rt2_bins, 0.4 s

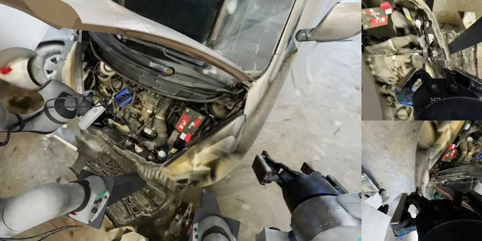R 345 -362 1204, 48 2 -88, 3 100 3, 87. L 341 330 802, -19 -38 -90, -88 48 -2, 45. Camera 305 -181 1631, 17 18 -97, 26 -96 -13

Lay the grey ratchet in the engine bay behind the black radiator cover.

0 128 128 128 128 128 128 1 128 128 128 128 128 128 124
